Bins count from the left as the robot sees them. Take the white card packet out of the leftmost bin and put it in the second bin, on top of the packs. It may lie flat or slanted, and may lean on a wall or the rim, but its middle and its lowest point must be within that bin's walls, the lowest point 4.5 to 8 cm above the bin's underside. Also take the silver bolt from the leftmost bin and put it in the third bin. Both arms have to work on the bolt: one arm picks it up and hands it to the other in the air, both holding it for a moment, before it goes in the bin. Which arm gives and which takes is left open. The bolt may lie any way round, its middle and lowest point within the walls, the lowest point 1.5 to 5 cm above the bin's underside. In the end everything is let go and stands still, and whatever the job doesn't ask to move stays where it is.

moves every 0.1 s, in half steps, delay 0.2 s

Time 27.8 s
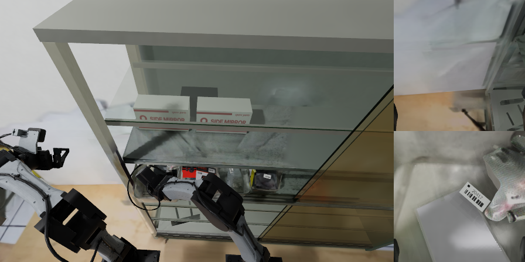C549 R460713371491566575599502510096 L374650357505557582600500494098

R508554503492504497500
R505540502493502498494
R501526504496502501494
R503516503496504500494
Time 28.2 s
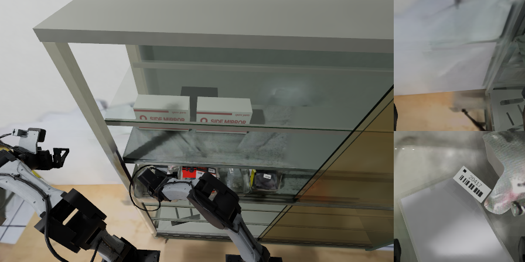C549 R461719371493568573600500510092 L374650357505557582600500494098

R505506502495506498494
R504504499497510497494
R502504495497516497494
R505508492495526498494
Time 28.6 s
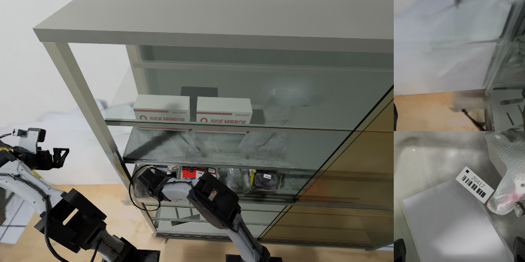C549 R461718372493568573600501509084 L374650357505557582600500494098

R512514491494534496494
R515516488493538494494
R520516484493538492494
R524516484493536492494
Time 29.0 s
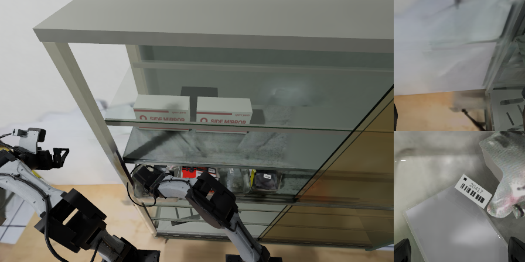C549 R460717373498569572600502501077 L374650357505557582600500494098

R527516486495532491494
R525500488498522494504
R521482492501514497500
R517480494501508497514
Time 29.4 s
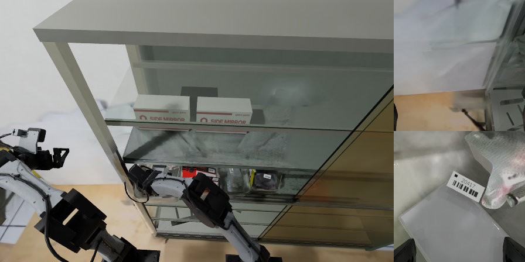C549 R460717372509571570599503484069 L374650357505557582600500494098

R511474496504506499510
R506472500505502502517
R503468501506498504512
R503464503510488503500
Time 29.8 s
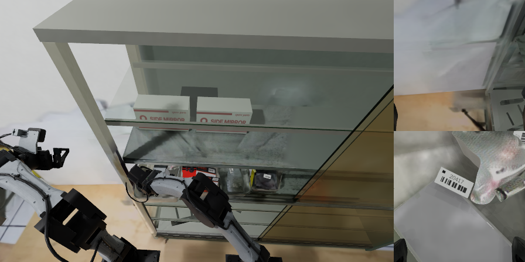C549 R462718371511572568598502482085 L374650357505557582600500494098

R504462505511480502500
R500462506511472502496
R492460507512466504500
R489460511512466504495
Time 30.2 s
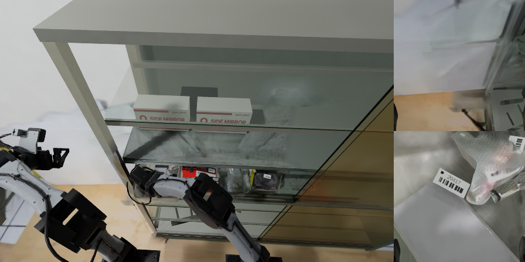C549 R463716370509571570599502486094 L374650357505557582600500494098

R488462513510470505500
R487476511508480503500
R490488508503488501500
R494498502500492500500
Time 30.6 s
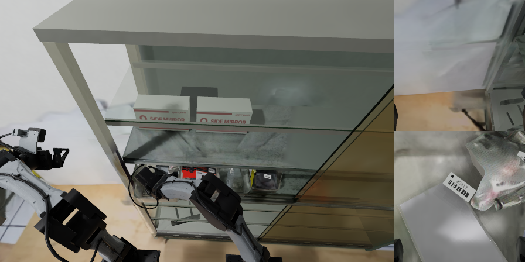C549 R463714370497568573600502503089 L374650357505557582600500494098

R500506500
R503512501499498498500
R504516500497500497500
R506518500496500495500
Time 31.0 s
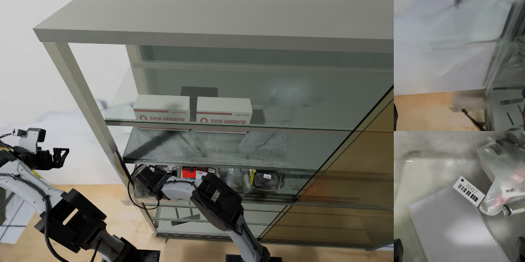C549 R461714371494568573600502507089 L374650357505557582600500494098

R506520500
R506518500
R506518500
R506518500
R506518500
R506518500
R506518500
R504512500
R503506501
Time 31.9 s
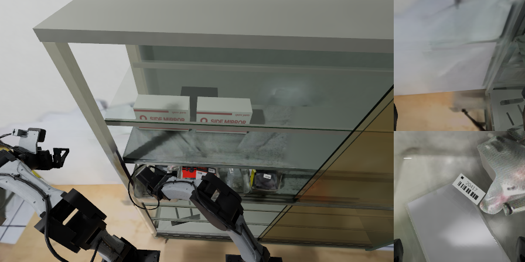C549 R462715371494568573600501507089 L374650357505557582600500494098

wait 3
R497498503501498502500
R493494505
R498506505501498502508
R500516504500498500508
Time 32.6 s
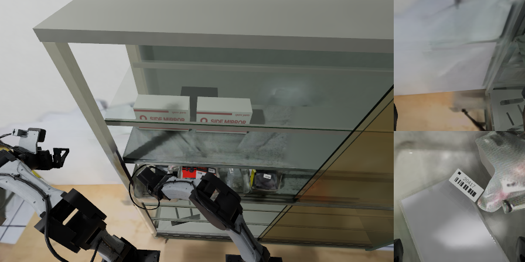C549 R462716371495569572600500508089 L374650357505557582600500494098

R500522504500498500506
R500524504
R501528502
R500528500500498500500
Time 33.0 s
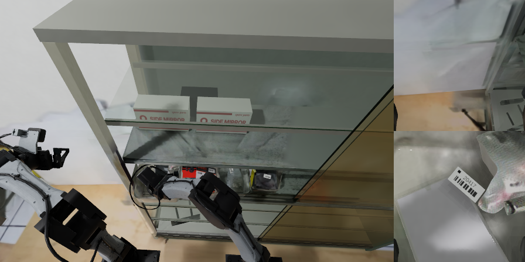C549 R462718371495570572600499508096 L374650357505557582600500494098

R503532497
R504518494499500498495
R504506494499500498495
R507506491497500497491
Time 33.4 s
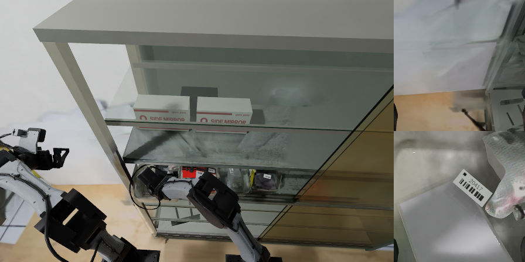C549 R461719372493568573600501509096 L374650357505557582600500494098

R507506491497500497491
R507506491497500497491
R507506491497500497491
R507506491497500497491
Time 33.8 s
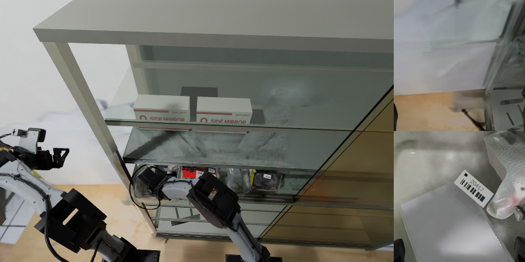C549 R461719373493568573600501509085 L374650357505557582600500494098

R508506493497500497491
R508506493499500496491
R506506493499500496491
R505506492497500497492
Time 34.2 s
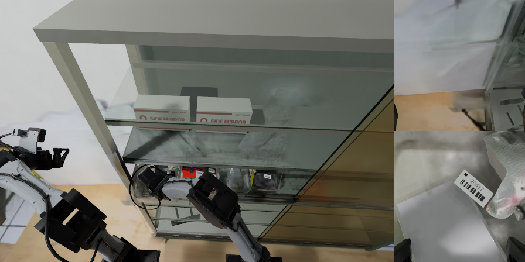C549 R461719373493568573600501509073 L374650357505557582600500494098

R505508492497500497495
R505508492
R505508492
R505508492
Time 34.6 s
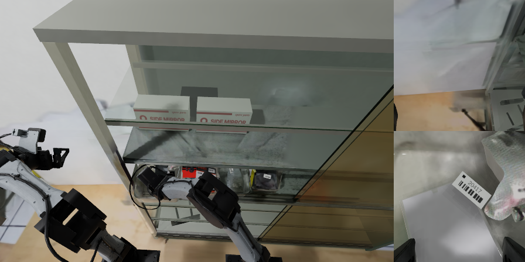C549 R461719373493568573600501508068 L374650357505557582600500494098

R505508492
R505508492
R506508493
R506506493
R505506496
R504506494
R504506494
R504506494
R505506496
R505506496
R504506494
R504506494
R504506494
R497488499501494504500
R493470503507490506500
R489470504507484506500
R482472509507478506500
R477472513509478507500
R476472516510480509500
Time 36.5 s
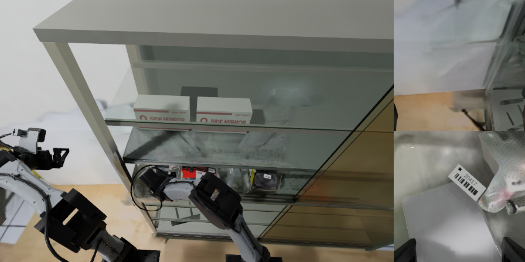C549 R462718371492569572599500512066 L374650357505557582600500494098

R480478514509486507495
R481484512507490506495
R485490510504494505495
R487494509503496503506
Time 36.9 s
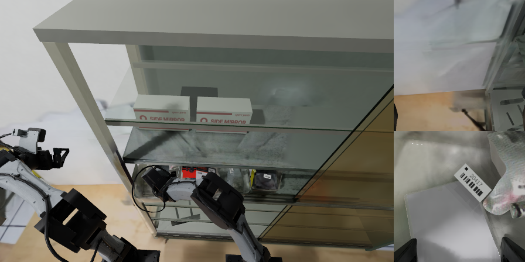C549 R462719371487569572598500518065 L374650357505557582600500494098

R488500509
R490506508501496502500
R490506508
R490506508
R490506508
R490506508
R491504505
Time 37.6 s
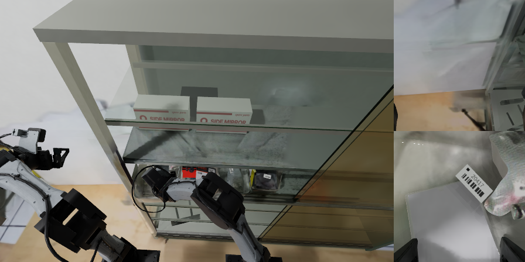C549 R462719371486568572598499520064 L374650357505557582600500494098

R491506505
R493506505
R493504505
R493506505
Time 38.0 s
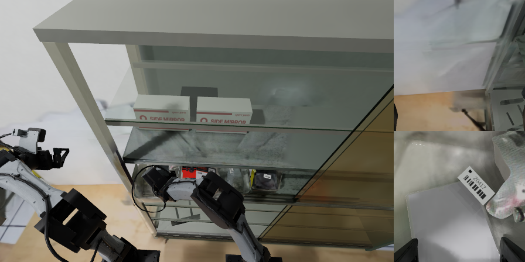C549 R462719371485568571598499521063 L374650357505557582600500494098

R494504502
R494504502
R494506502
R494506502
R494506502
R494506502
R494506502
R494506502
R496506501
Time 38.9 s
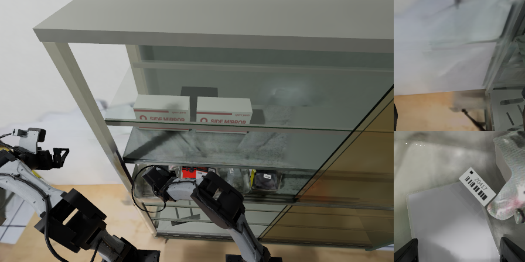C549 R461719372485568572598499521063 L374650357505557582600500494098

R498506501
R500506500
R499506498
R499506498
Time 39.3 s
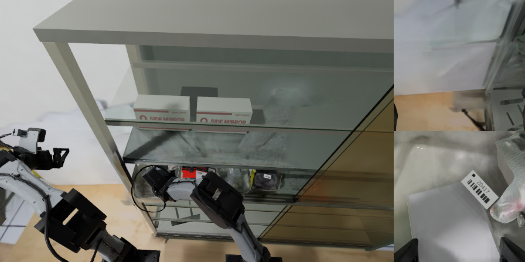C549 R461718372484567572598500521063 L374650357505557582600500494098

R501506497
R501506497
R501506497
R501506497
R505514496497508497500
R506524493496516495500
R508522493495526493500
R515522490493534494500
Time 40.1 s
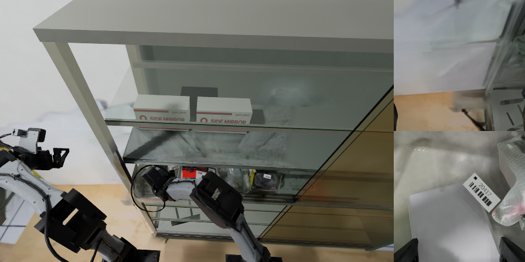C549 R460718373485567573598500520063 L374650357505557582600500494098

R517512487494540496500
R518500485495542498500
R519502482495538498500
R520502479494534496500
